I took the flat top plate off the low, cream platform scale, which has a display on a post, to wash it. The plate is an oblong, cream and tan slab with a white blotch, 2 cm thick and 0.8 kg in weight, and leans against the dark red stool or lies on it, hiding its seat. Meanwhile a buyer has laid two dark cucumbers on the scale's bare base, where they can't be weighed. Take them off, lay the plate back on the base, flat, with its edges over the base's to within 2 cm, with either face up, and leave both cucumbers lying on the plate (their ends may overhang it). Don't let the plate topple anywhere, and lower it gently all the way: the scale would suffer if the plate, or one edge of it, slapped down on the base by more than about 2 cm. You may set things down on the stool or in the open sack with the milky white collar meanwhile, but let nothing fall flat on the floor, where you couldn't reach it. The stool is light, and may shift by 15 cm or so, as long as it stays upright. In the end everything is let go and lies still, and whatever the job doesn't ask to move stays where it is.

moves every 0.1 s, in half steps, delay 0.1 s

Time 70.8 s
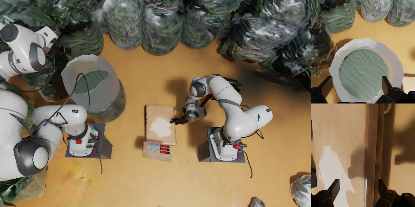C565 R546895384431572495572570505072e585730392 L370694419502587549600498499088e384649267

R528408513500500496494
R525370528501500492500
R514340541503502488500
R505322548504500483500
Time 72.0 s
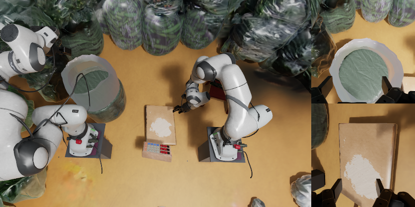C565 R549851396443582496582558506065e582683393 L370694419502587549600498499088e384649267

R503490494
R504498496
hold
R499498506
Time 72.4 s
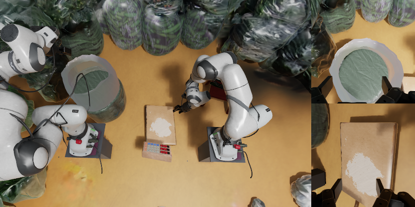C565 R549849395443582495582557506065e582680392 L370694419502587549600498499088e384649267

R497496506
R497496508
R497496508
R497498508
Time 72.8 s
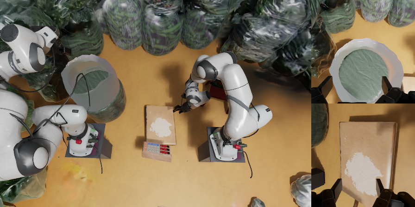C565 R549849395444583495583556506065e582680392 L370694419502587549600498499088e384649267

R499500506
hold
hold
hold
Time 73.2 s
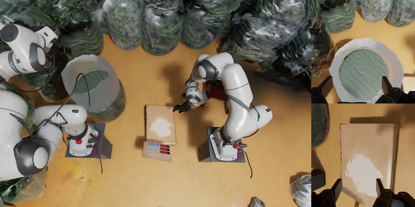C565 R549848396444583496583556505065e583680392 L370694419502587549600498499088e384649267

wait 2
R502502500e500502500
R505502506502496500500e502502502
R511502513502494500500e509502505
R519500524504488500500e517500508
R530498533504482500500e528500513
R539496542506478501500e536498516
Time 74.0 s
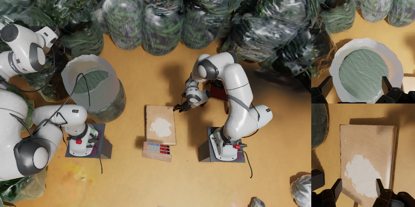C565 R550848397445583496583556508065e584680393 L370694419502587549600498499088e384649267

R548494551506476501500e542498520
R558494558508474501500e548496521
R569494565510470499500e552496521
R578492570510468497500e556494518
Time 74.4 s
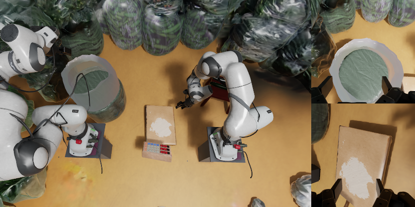C565 R557848405445583493581555519065e590679396 L370694419502587549600498499088e384649267

R588490573512464495500e560492518
R597490578514464495500e562492516
R607488579513462493500e564492515
R617488580513462491500e568492513
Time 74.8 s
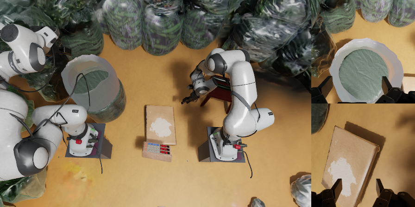C565 R570847418449585490578551537065e600679399 L370694419502587549600498499088e384649267

R627488581515460488500e569492511
R635486580515460486500e571492509
R643486580514460484500e573492506
R651484575514460482500e573492503
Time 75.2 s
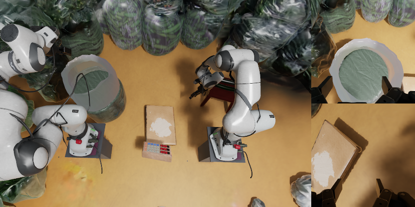C565 R590845432457589489571541557065e611678401 L370694419502587549600498499088e384649267

R654484572514460480500e572494501
R658482566514462478500e570494499
R659480562514462478500e568494495
R658480554512462479500e566494493
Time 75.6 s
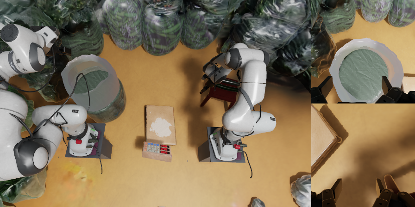C565 R614842446468594491562527574065e623677401 L370694419502587549600498499088e384649267

R656478548510464477500e563494491
R653478540510466477500e561496490
R646478533508468477500e557496488
R637478526506470477500e551496487
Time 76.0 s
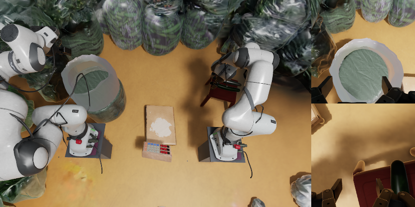C565 R638839456481598496550514586065e634676399 L370694419502587549600498499088e384649267

R627478519504472477500e547496487
R616480512504474479500e541496488
R603482505502476480500e535496488
R589486501500480482500e529498489
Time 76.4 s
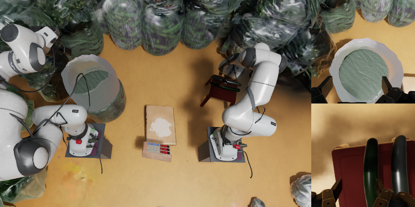C565 R658834462491600500539503592065e642676397 L370694419502587549600498499088e384649267

R572490495499482486500e521498492
R553494490497486488500e514498495
R537498486495490490500e508498497
R520502484495492492500e500498500
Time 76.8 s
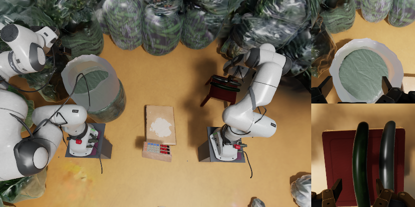C565 R669832464497600502532499595065e646676396 L370694419502587549600498499088e384649267

R510504481493496495500
R504506479494496497500
R504506479494496497500
R504506479494496497500
R504506479494496497500
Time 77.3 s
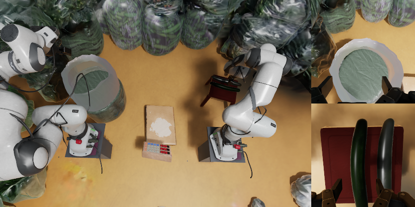C565 R671832465499600503530498595065e647676396 L370694419502587549600498499088e384649267

R502506480494498497500
R500506482494500499500
R498504484
R497502490
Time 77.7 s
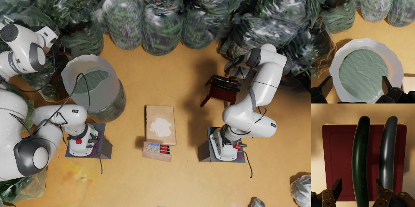C565 R671832463500600502529499596065e647676396 L370694419502587549600498499088e384649267

R495500494
R496498498
hold
hold
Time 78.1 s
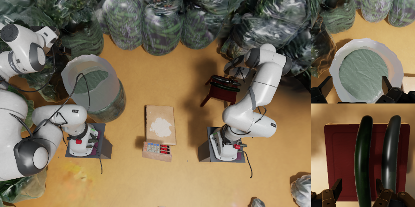C565 R671833462500600500529500596065e647676396 L370694419502587549600498499088e384649267

R502496502
R502496502
R502496502
hold
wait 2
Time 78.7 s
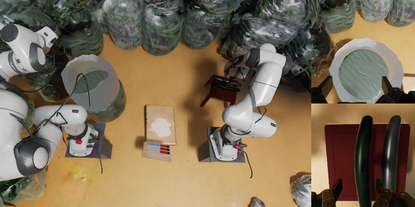C565 R671832462500600500529500596065e646676396 L370694419502587549600498499088e384649267

hold
R502526500
R504550500
R506578501
R508596503
R509602509
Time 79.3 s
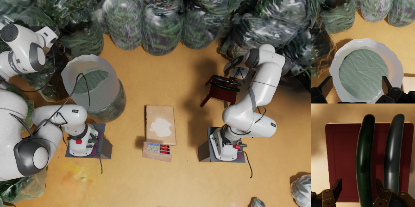C565 R671836461500600498530502596065e647678396 L370694419502587549600498499088e384649267

R512596515504498500500
R512574519506498499500
R510562521508498497500
R510552521508498497500
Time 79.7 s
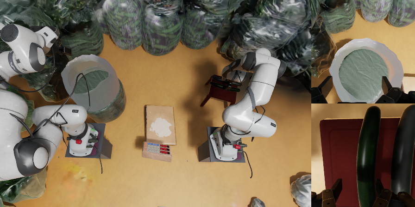C565 R671846460499600496530504595065e648686399 L370694419502587549600498499088e384649267

R510548519508498497500
R508546517508498497500
R508544515508498497500
R508544515508498499500
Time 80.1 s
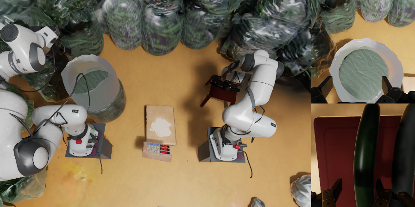C565 R671850460499600497530503595065e648690399 L370694419502587549600498499088e384649267

R507544513508498499500
R507542513508498499500
R507536513508498499500
R507530513508498499500
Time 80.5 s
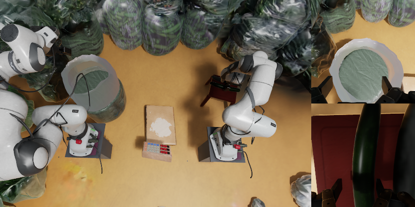C565 R671853461499600497530503595065e648693400 L370694419502587549600498499088e384649267

R505526514508498499500
R505522514508498499500
R505522514508498499500
R505520510506498499500
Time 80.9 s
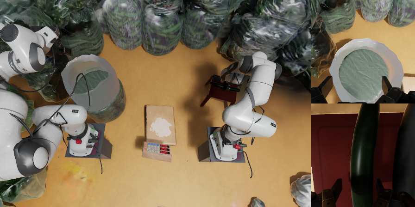C565 R672854461500600498530502595065e648695400 L370694419502587549600498499088e384649267

R503516506
R500508504
R496502504
R496496504
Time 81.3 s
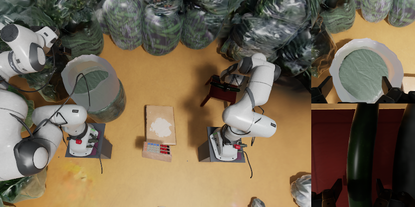C565 R673857462500600500529500596065e649697400 L370694419502587549600498499088e384649267

R496494502
R498496498
R498496496
R497496494
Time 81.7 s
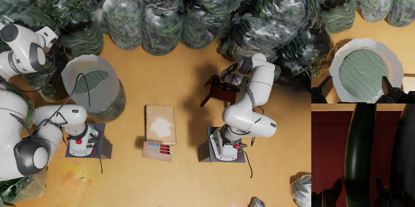C565 R672857463500600501529500596065e649698400 L370694419502587549600498499088e384649267

R497496494
R497496494
R499496494
R499496494
R497496494498500500460
R496496496498500500460
R496496496498500500460
R496496496498500500460
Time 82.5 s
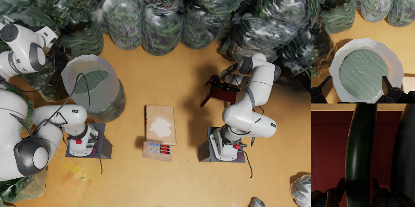C565 R672857463500600500529500596048e649698400 L370694419502587549600498499088e384649267

R498496496498500500460
R498496496498500500461
R498496496498500500461
R498496496498500500461
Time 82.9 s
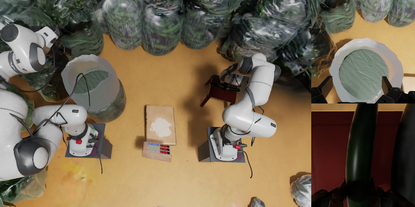C565 R672857463500600500529500596039e649698400 L370694419502587549600498499088e384649267

R498478496
R500458496
R484428500
R468402505
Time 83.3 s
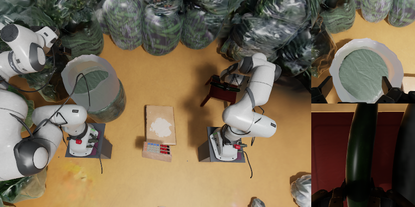C565 R672855462499600500529500596039e648695400 L370694419502587549600498499088e384649267

R450406507
R440420504
R440440500
R447460497
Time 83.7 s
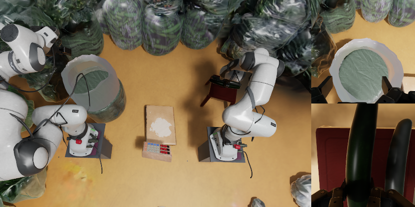C565 R665844464499600500527500596039e646686399 L370694419502587549600498499088e384649267

R466472498
R478478500
R486480505502506498490
R489480509502506498490
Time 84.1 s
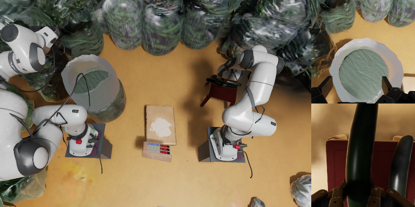C565 R658841463499600499526502596039e642681399 L370694419502587549600498499088e384649267

R487482511502506498490
R487482511504504498490
R485482512504504498490
R487482511504506498490
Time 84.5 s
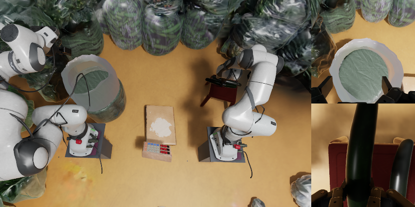C565 R656840462499600498526502596039e640680399 L370694419502587549600498499088e384649267

R493484513504506498490
R499486514504506498490
R504488516504506498490
R506490516504506498490
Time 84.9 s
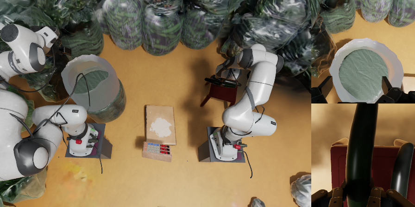C565 R654839462499600498526502596039e639679399 L370694419502587549600498499088e384649267

R505490514504506498490
R505490514504504498490
R505492514
R505494512
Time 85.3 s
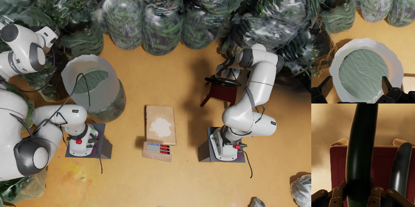C565 R654838463499600499528502596039e639678399 L370694419502587549600498499088e384649267

R503498508
R502502504
R502504502
R502504502
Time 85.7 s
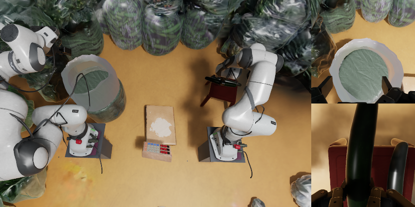C565 R654837464499600500528501596039e638678399 L370694419502587549600498499088e384649267

R502504500
R500504500
R500504500
R500504500
R500504500
R500504500
R500504500
R488506501e494506503
R458512506e479510508
R412522509500496500490e453516515
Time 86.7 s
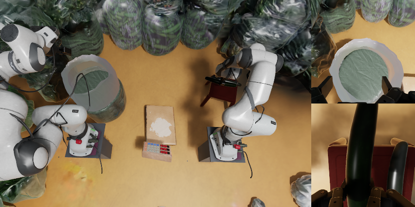C565 R654837464500600500528500596039e637678399 L370694419502587549600498499088e384649267

R356534511e424524520
R302546507500492500490e392532523
R254556493500490500490e365538520
R221564471500490500490e344544512
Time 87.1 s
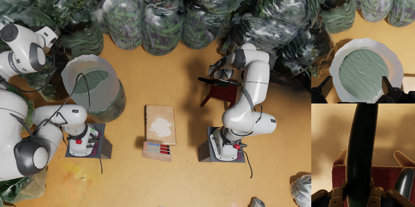C565 R634841465500600500525500597039e627681401 L370694419502587549600498499088e384649267

R298548473500494500490e386534506
R292552451500492500490e379538494
R283556428500492500490e370542483
R250566393500490500490e344548466
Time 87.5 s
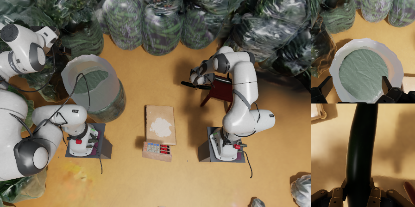C565 R597849459500600500520500598039e606686402 L370694419502587549600498499088e384649267

R306552412500492500490e378540470
R295558383500490498490e365544454
R298560356502490498490e361546436
R291566323502490500490e352552415
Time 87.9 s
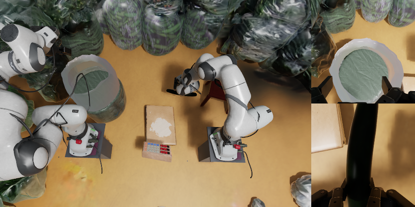C565 R562857442500600499514501599039e584692396 L370694419502587549600498499088e384649267

R347552363502492500490e390542433
R357554342500490500490e391544419
R374552332500490500490e400544410
R380554313500492500490e401546398
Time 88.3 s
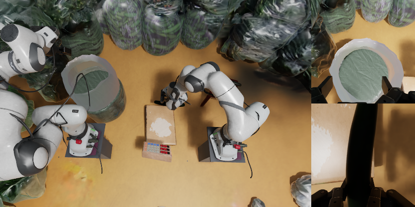C565 R535865416500600500508500600039e565698383 L370694419502587549600498499088e384649267

R389556300500492500490e406546387
R408552307500492500490e416544386
R435546334500492500490e435540400
R457536376e456532424
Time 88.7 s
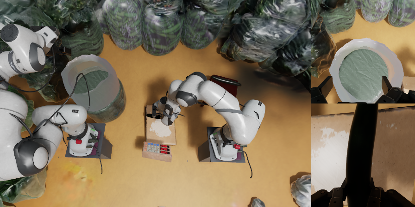C565 R519872386500600500502500600039e551703368 L370694419502587549600498499088e384649267

R476524424e477522454
R489516469e492514483
R496508496
R499506508
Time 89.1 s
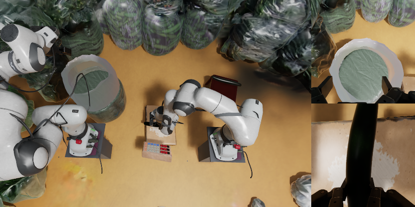C565 R515875372500600500500500600039e546706358 L370694419502587549600498499088e384649267

R499506508
R496506504
R496506500
R496506500
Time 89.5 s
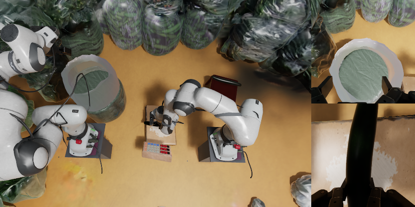C565 R515875374500600501501499600039e546706358 L370694419502587549600498499088e384649267

R498506498
R498506496
R499504494
R499502494
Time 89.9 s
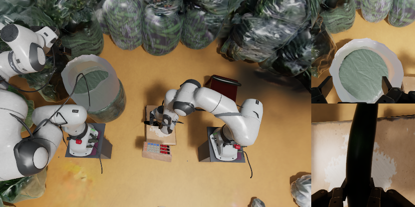C565 R515876374500600501502499600039e546707358 L370694419502587549600498499088e384649267

R499500494
hold
hold
R502514500
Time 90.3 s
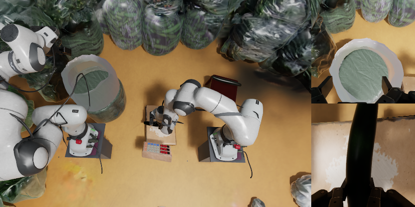C565 R515876373499600500501500600039e546708359 L370694419502587549600498499088e384649267

R502530500
R502550500
R502560500
R500562500
R498556500
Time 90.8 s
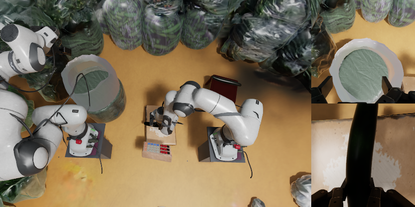C565 R515882373500600500501500600039e547712359 L370694419502587549600498499088e384649267

R496538502
R496530502
R496524502
R498524502
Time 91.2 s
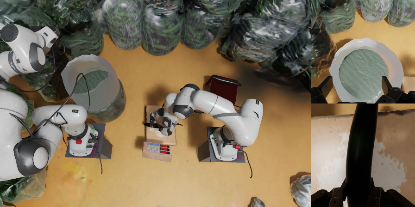C565 R515887373499600500502500600039e547718358 L370694419502587549600498499088e384649267

R498524502
R500524500
R500526500
R502520500
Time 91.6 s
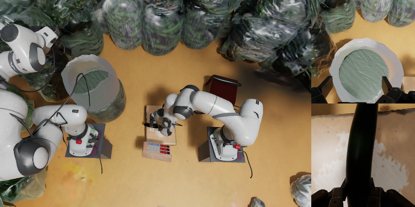C565 R515890373499600500502500600039e548721358 L370694419502587549600498499088e384649267

R500514500
R500508500
R500504500
hold
